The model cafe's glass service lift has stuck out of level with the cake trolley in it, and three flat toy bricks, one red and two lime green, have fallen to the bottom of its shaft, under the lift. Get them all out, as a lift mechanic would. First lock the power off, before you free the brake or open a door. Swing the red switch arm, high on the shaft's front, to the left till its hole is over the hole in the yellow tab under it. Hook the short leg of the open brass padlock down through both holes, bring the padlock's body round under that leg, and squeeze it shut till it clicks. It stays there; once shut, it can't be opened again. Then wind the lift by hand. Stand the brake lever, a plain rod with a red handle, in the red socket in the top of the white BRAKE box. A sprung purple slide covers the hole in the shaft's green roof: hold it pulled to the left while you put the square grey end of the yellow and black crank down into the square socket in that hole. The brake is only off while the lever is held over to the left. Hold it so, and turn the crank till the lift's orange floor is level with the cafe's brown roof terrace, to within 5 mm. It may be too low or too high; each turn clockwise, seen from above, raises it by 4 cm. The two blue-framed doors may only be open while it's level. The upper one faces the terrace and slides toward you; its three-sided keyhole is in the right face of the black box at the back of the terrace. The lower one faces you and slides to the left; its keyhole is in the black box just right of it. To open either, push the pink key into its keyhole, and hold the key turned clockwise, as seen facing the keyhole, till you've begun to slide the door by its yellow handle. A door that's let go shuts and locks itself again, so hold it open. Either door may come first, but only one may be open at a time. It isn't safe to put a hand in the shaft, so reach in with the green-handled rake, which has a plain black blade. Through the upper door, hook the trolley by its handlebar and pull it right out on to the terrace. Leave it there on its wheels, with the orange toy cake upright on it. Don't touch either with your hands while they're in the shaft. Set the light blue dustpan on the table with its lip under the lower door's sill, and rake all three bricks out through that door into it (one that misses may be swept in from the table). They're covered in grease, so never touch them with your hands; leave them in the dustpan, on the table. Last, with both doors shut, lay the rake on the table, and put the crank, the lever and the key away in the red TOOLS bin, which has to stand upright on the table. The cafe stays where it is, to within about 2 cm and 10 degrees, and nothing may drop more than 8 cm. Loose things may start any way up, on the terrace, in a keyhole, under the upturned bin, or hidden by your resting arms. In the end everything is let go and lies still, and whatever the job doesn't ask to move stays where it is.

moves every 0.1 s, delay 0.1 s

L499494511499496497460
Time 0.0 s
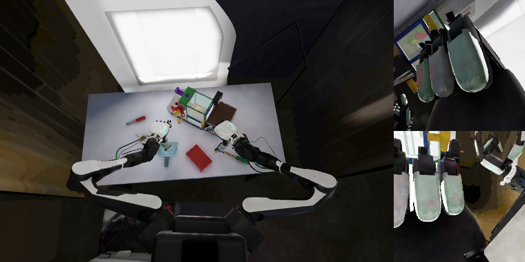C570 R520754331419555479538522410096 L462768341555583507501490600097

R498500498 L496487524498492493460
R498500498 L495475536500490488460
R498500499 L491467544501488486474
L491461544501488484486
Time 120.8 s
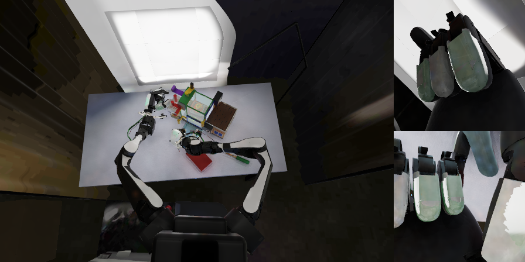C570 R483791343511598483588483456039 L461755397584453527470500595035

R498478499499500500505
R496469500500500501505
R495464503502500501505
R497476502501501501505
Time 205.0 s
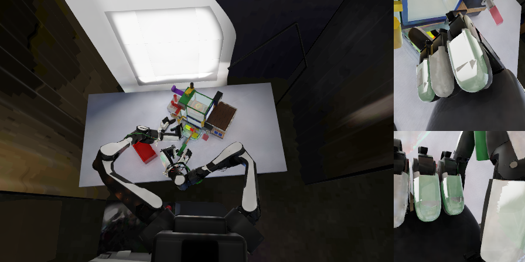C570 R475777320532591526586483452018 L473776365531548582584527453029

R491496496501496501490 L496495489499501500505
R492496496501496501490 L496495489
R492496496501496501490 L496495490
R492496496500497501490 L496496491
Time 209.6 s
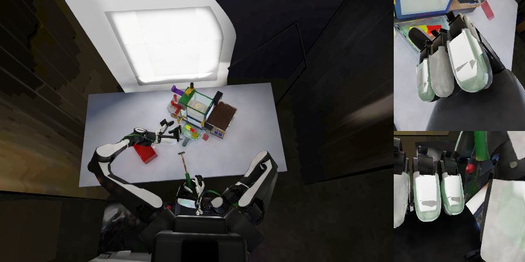C570 R489776277511588546590471533018 L471774361531549582584527452030

R511510500506481495490
R511508500506481495490
R510505502507481496490
R509501504507481497490
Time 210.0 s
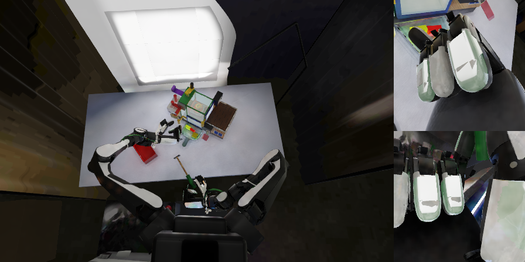C570 R493781276506583555576461551018 L471774361531549582584527452030

R508498505507481498490
R505492510507484500490
R502487514507488503490
R502483518506491506490
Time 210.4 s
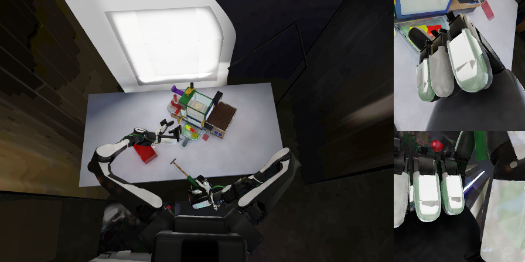C570 R497782278495578562560452565018 L471774361531549582584527452030

R505483518505493508490
R518488521502500508490
R529495522500504508490
R527499515500503505490
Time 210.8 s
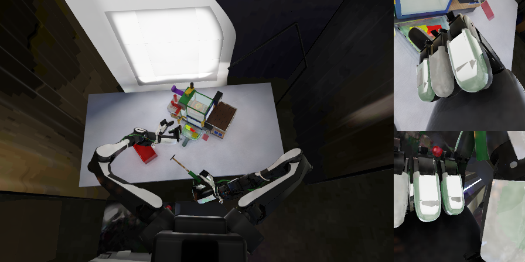C570 R500777284484574565560455566018 L471774361531549582584527452030

R531505507497504502490
R533506499494504502490
R535507495493504502490
R524505496496502501490
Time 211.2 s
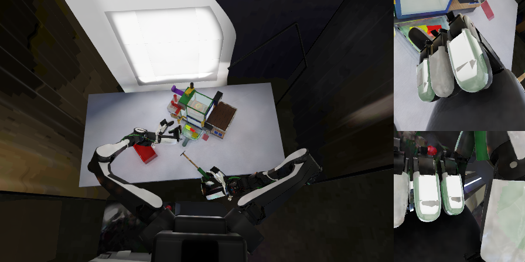C570 R512780287486577563565459564018 L471774361531549582584527452030

R525505494495501500490
R528503492493500502490
R533504492492500503490
R525503495495500501490
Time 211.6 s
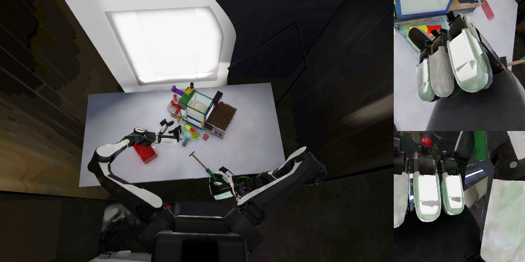C570 R524783286489581557567464565018 L471774361531549582584527452030

R525502499496499502490
R527499502494498505490
R529499505494497506490
R529500513496495505490
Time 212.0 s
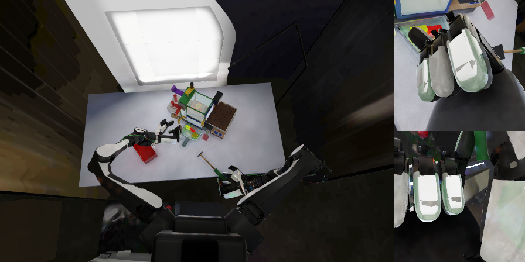C570 R535785287487585551568470567018 L471774361531549582584527452030

R526499519497494506490
R523498523498494507490
R519497526499493507490
R514497529499492507490
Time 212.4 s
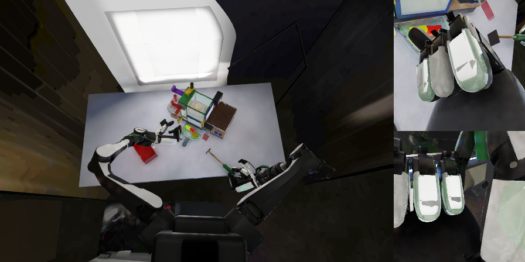C570 R548786295482587546564475573018 L471774361531549582584527452030

R510497529500492508490
R510497529500492507490
R513499527498491504490
R510499522498492504490
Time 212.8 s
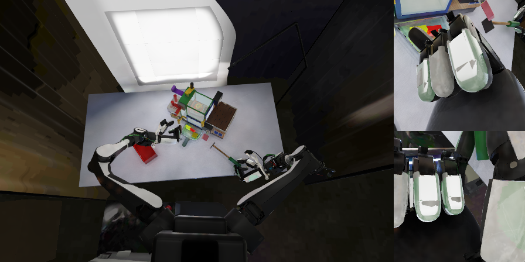C570 R558787306476587543558478579018 L471774361531549582584527452030

R505504517498494504490
R501511510497495504490
R495515501498496504490
R491517495498498504490
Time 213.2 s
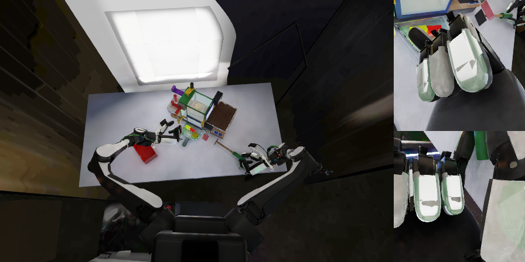C570 R564790314475588541553477582018 L471774361531549582584527452030

R489511490497498504526
R490504489497498504526
R491500490497498504517
R493499492497498503512
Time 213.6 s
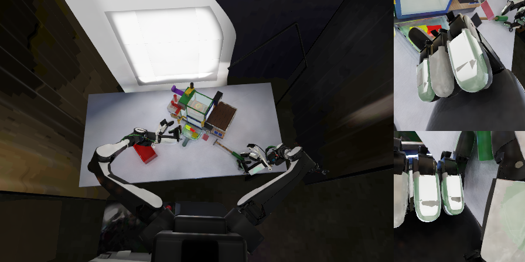C570 R563793314473587541553478582027 L471774361531549582584527452030

R494499492498498503508
R493499492498498503506
R493499492498498503505
R493499492498498503505
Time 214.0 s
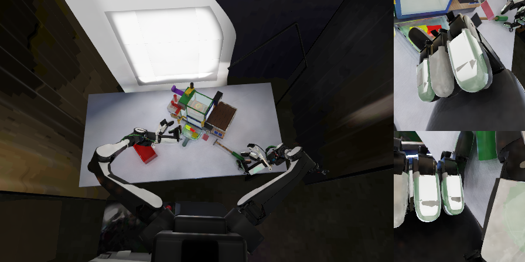C570 R563793315473587541553478582032 L471774361531549582584527452030

R493499492498498503505
R495488490498498503505
R496478488498498503505
R498470487498498503505
R501467488498498502505
R500477491498498501505
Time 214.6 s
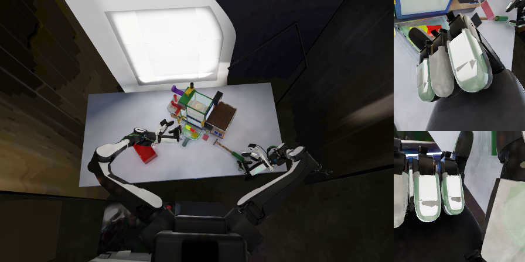C570 R563787313472587540553480582032 L471774361531549582584527452030

R499488494499499501505
R496495494
R494497492498498503500
R494498492498498503500
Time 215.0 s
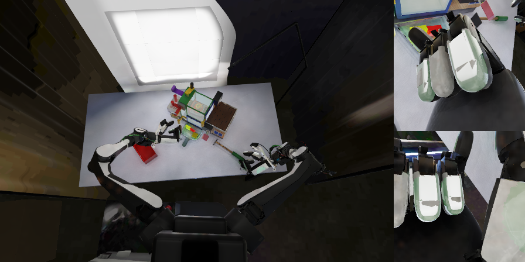C570 R564783312473587540553478582033 L471774361531549582584527452030

R494498492498498503500
R494498492498498503500
R494499492498498503500
R494499492498498503500
R494499492498498503500
R494498492498498503500
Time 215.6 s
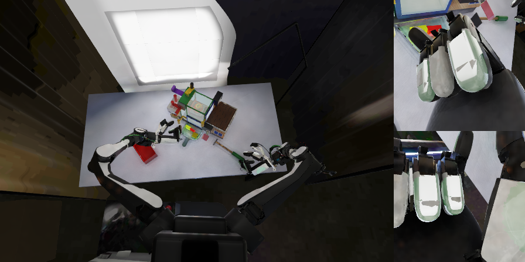C570 R564783312473587541553478582033 L471774361531549582584527452030

R494498492497498502500
R494498493497498502500
R493498493498498503500
R493498493498498504500
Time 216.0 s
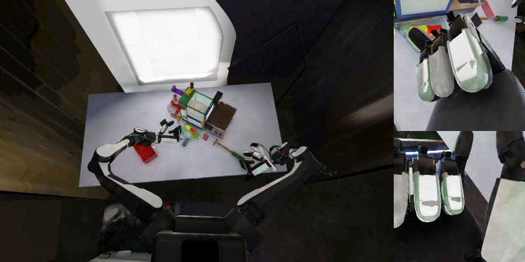C570 R564783312473588540553479582033 L471774361531549582584527452030

R494498492498498503500
R494498492498498503500
R493498492498498503500
R493499492498498503500
R489491494500499502500
R485484495502500501500
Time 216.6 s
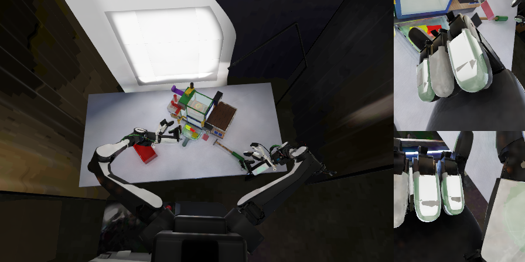C570 R564783312473587540553478582033 L471774361531549582584527452030

R475486500508503499500
R467490504513505498500
R463493504514506497500
R461493501513506497500
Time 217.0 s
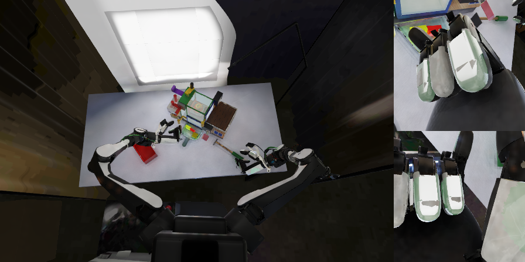C570 R557781315482583553556465575033 L471774361531549582584527452030

R461492500513506497500
R460492500513505497500
R460492500512504497500
R458492501512504498500
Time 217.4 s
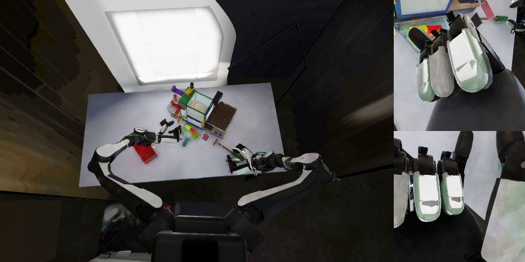C570 R547781319497573569559446560033 L471774361531549582584527452030

R458492500512503499500
R458494499512503499500
R457495496511503499500
R457495495510502499500
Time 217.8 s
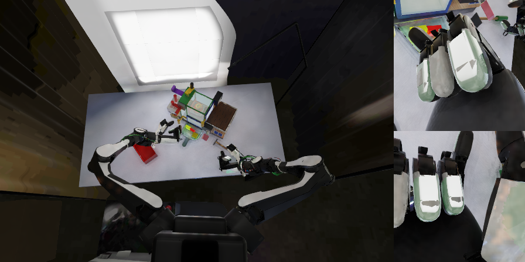C570 R538779324511558580559431542033 L471774361531549582584527452030

R457495493509502500500
R457494493509502501500
R456494492510501501500
R456494491510501501500
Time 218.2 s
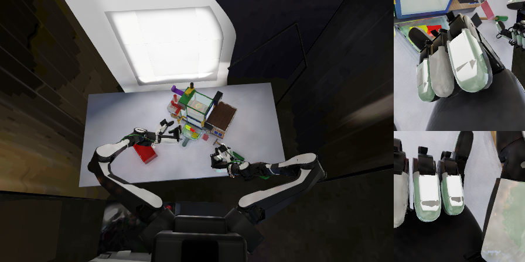C570 R530777327523544587556421525033 L471774361531549582584527452030

R456496489509502501500
R455496488509501501500
R454497488509501501500
R454497489510502501500
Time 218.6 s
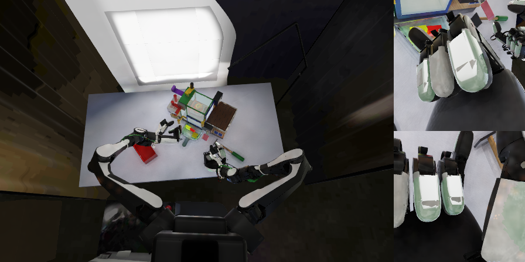C570 R522775329534527590552415506033 L471774361531549582584527452030

R453497491512502500500
R452498491512502500500
R461500488506500502500
R462499486505499502500
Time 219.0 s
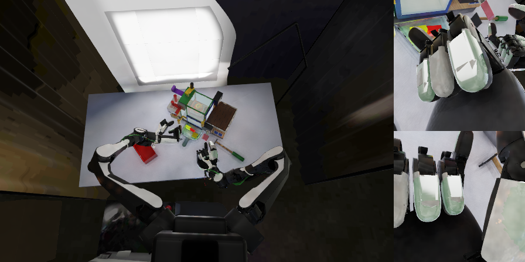C570 R514774331544508589546413485033 L471774361531549582584527452030

R466496488507500501500
R468496490507501501500
R471498489503499502500
R478500493501497502500
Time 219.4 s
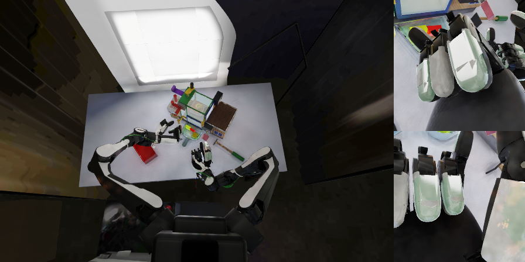C570 R507773330549498587543414474033 L471774361531549582584527452030

R485500498500497502500
R491500502500497502500
R492499503501497502500
R493499504501498501500
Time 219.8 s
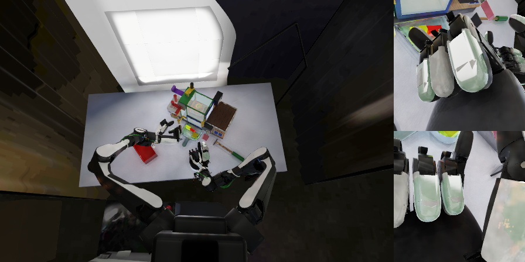C570 R505773331550496587543414472033 L471774361531549582584527452030

R494500503
R493499501500497501500
R492499498500497502500
R492499497500497502500
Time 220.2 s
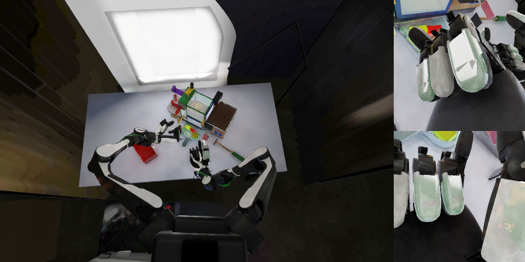C570 R506773333550495586542414470033 L471774361531549582584527452030

R491499496499497501500
R491499495499497501500
R490499495499497502500
R490499495499496502500
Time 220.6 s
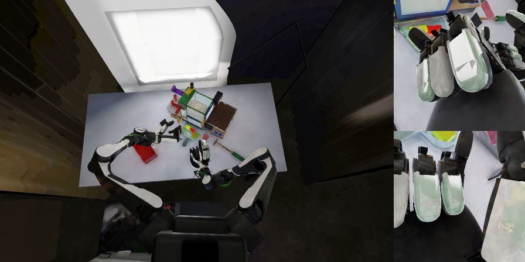C570 R506773333551495586542414470033 L471774361531549582584527452030

R490499496499496502500
R491499496499497502500
R491499495499497502500
R490499495499496502500
R490499495499496502500
R491499495499497502500
R491499496500497501500
R490499496500496501500
R495501501499497502500
R500503506498497502500
R504503510498497502500
R506502513
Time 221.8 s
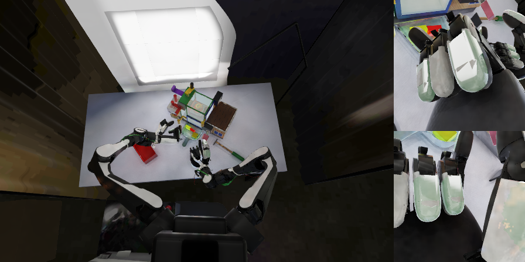C570 R507774335550496587543414472033 L471774361531549582584527452030

R502501508500498501465
R498500502500498500465
R493499498500497501479
R491499496499497502492
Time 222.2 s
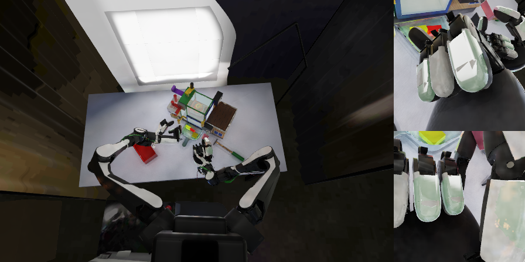C570 R510775338551496586542414471013 L471774361531549582584527452030

R491500496499496502492
R491499496499496501492
R490499496497498502492
R490497496495500503492
R488496496494500504492
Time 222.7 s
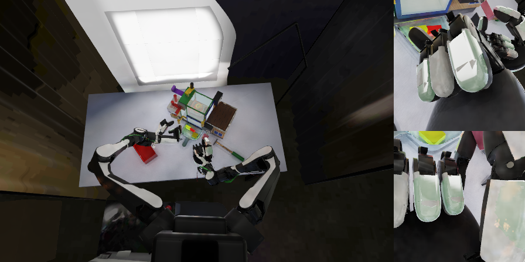C570 R510775338552497586542414472013 L471774361531549582584527452030

R488496496493500505492
R487496493496499504492
R486497490498498503492
R485498487499497502492
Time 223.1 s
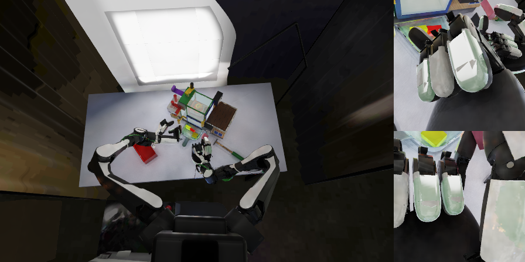C570 R510774338555503583543414475013 L471774361531549582584527452030

R485499485499497502492
R485499485499496502492
R485499485499496502492
R484499484499496502492
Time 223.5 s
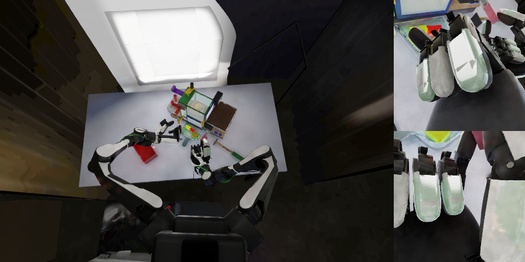C570 R508774336556503583543413475013 L471774361531549582584527452030

R484499483499496502492
R485500485499496502492
R486500486498496503492
R486499487498496503492
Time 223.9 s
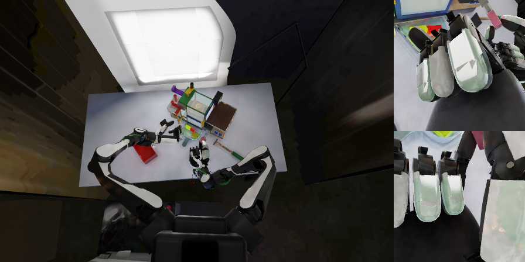C570 R507774333556503583543413475013 L471774361531549582584527452030

R485498487499496502492
R485499486499496502492
R485500487499496502492
R487500489499496502492
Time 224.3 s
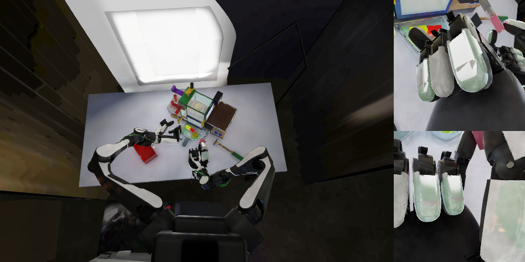C570 R505774330556504583543413475013 L471774361531549582584527452030

R488499492499496502492
R490499494499497502492
R490498494499497503492
R490498494499496502492
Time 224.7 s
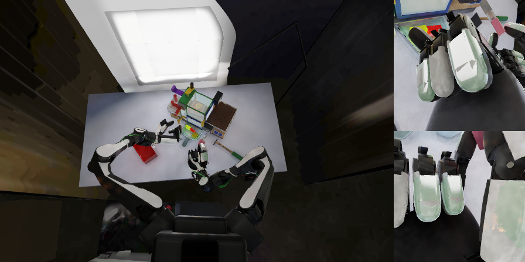C570 R505774329556504583543413475013 L471774361531549582584527452030

R490499494499496502492
R490499495499497502492
R490499495500497502492
R490498495500496502492
R490499495499496502492
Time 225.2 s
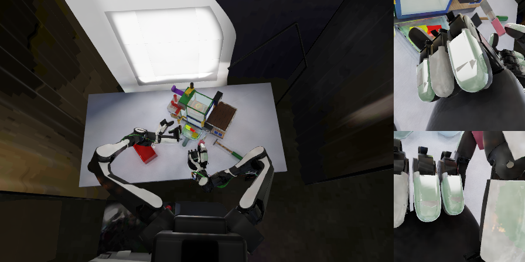C570 R504774329556504583543413475013 L471774361531549582584527452030

R491499495499497502492
R491499495499497502492
R491499495499496502492
R491499495499496502492
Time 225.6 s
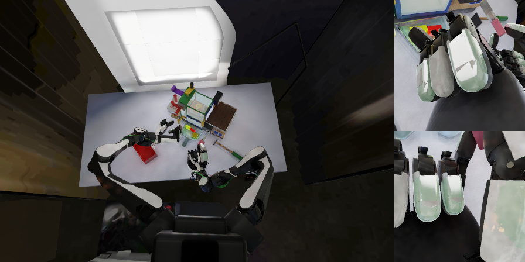C570 R504774329556504583544413475013 L471774361531549582584527452030

R491499495499497502492
R491498495500497502492
R486499485500498506492 L500495494500497500500
R481500474500499511492 L500489487500495501500
R477503461498499516492 L506486487498490502500
R477505453496499518492 L511486492498485503500
R481505464496497512492 L510489496499489501500
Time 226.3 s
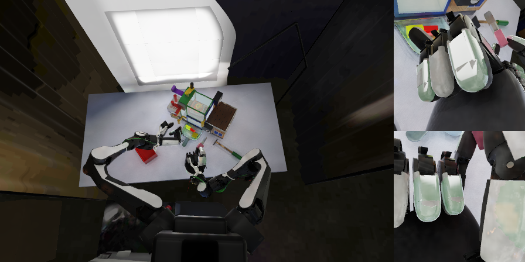C570 R502773322559510580554422470013 L472771358521550584588528461030

R486504465495499513492 L511490492497490501500
R492501464496502518492 L510489491495485503500
R497500463495503519492 L510485491495482503500
R500503462493502519492 L514484488495484502500
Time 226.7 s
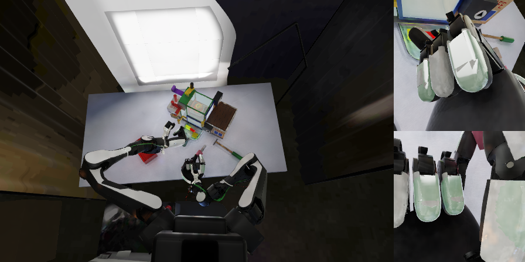C570 R501773312560523576567434467013 L475767356502555583593530478030

R506503467493502519492 L514481493496484499500
R510502471494503519492 L514476499499483497500
R517502476493504518492 L515472501500482495500
R520501479493504517492 L517470501501482494500
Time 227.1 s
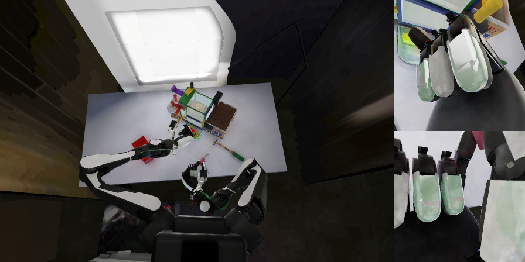C570 R506774302557543569580453463013 L478760354482561578596528500030

R525498484493503517492 L520468496502485495500
R529496488493503517492 L521468492501486497500
R533495493494503516492 L520476485497487498500
R534495496494503515492 L521481482496489500500
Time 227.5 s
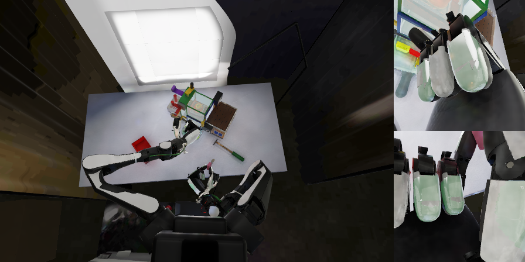C570 R515774297548563561587473459013 L483749352467563571595523524030

R533495499493504514492 L524487480495491502500
R532496501493504514492 L527491479494492503500
R530495504494505514492 L534497479494492502500
R529496505493505513492 L539500480495491503500
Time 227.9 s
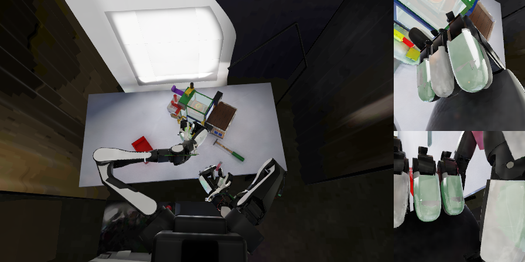C570 R528773296535580550587492452013 L490745345455567559589528537030

R525496506494504511492 L538512485497492505500
R522496508495504510492 L534523492498493506500
R515496506497502507492 L524522495498495505500
R515495508496502508492 L515524499498497505500
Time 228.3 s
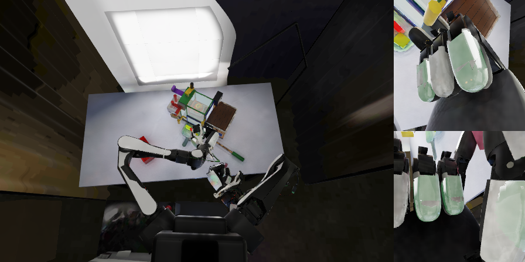C570 R537774297522589539583504444013 L501750340445567550582534546030

R516497508494504513492 L509528504499497505500
R520495512495506512492 L503520503499498504500
R521494514495506511492 L502509500
R518492515495506512492 L502501500
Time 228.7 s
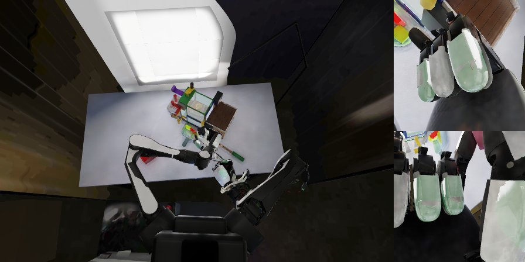C570 R543775300505596528575515435013 L503759340439564547578539548030

R517490516496505512492 L502500500
R515487517496505513492
R514486517496504513492
R512483517496504512492
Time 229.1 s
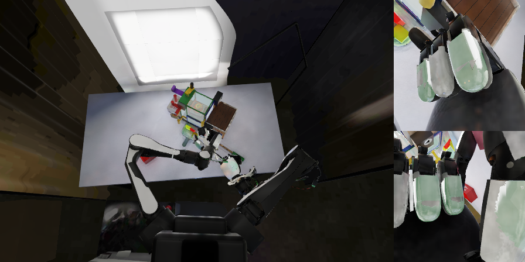C570 R549774304484597519561525425013 L504759340439564547579539548030

R511482516496503512492
R509480516496503512492
R509479516495504512492
R509477515495505512492
